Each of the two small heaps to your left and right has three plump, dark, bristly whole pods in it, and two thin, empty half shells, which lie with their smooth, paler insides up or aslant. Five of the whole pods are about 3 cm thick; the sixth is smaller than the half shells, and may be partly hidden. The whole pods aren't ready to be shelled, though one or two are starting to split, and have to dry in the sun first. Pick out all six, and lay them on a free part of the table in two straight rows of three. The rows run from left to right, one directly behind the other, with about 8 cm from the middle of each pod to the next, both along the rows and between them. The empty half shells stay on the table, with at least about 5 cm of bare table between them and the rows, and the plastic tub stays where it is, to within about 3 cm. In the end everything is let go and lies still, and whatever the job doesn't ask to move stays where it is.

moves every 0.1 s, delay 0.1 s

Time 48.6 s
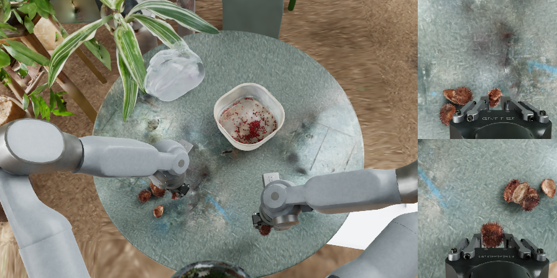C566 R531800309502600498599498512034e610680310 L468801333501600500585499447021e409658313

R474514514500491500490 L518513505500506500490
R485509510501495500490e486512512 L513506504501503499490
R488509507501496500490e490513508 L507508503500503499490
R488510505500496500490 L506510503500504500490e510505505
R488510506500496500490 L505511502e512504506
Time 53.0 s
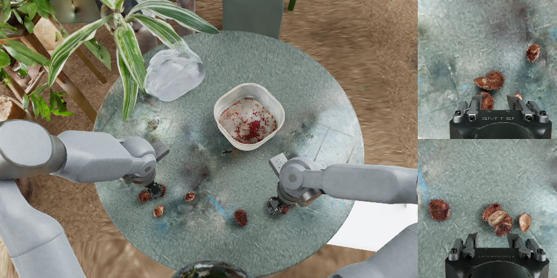C566 R547797322502600500589498546050e619673299 L445800334501600500570500429045e408646306

R510501501e495479500 L491501497e518488501
R510500503 L491501497
R508500502500499499500 L492502496
R506500501e494486502 L494501498
R506500502e491481503 L494501498499501500500e508495501
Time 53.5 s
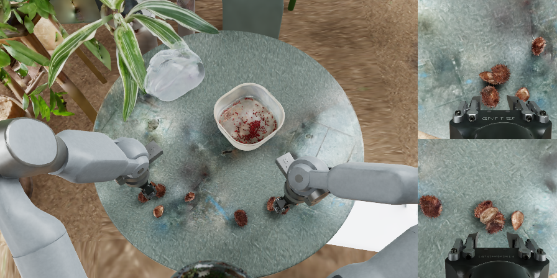C566 R550797322502600499589499546050e618668298 L441800334501600501570500428045e411644306

R508500503501499499500 L494501498e510494501
R506501502 L494500500
R502500499e493489503 L496500499
Re493489503
hold
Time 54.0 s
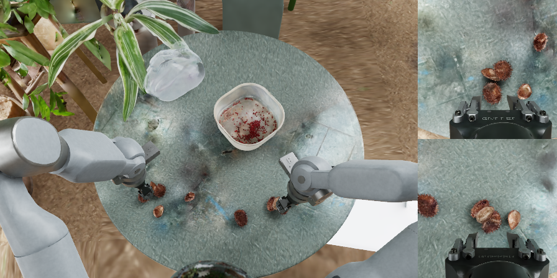C566 R552797323502600500589498546050e616663299 L439801334501600500569499428045e413643306

hold
hold
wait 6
R500511500500501500500 L500509500500499500505
R499520499500502500500 L500516501500498500505
R501522499499502500500e483500518 L499517500
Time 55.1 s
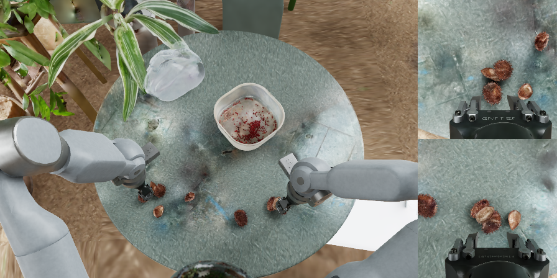C566 R552800322502600500589498545050e614663301 L439803333501600500570499428048e412644307

R500513500e482492515 L499509502
R503510504500501498500 L500508502
R500509506 L500509503
R499509506501502499500 L500509501500499500500
R498508505e486496511 L500507502
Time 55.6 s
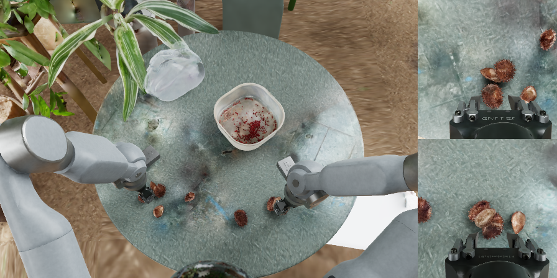C566 R551807323502600499591498542050e608663308 L439809333501600500571499429050e413649310

R499507504e485494510 L500505502
R502505504 L500505502
R501505504500501500500 L500505502
R500506503 L500505501501499500500
R500506504e489498507 L500505502
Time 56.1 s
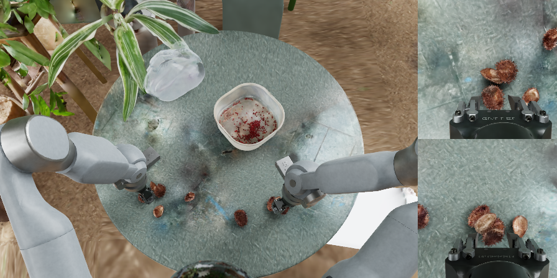C566 R551810324502600499591498541050e604663311 L439811334501600500571500430050e413651311

R499503503e490496506 L500503500
R502501502
R502500502
R502500502
R501500502
hold
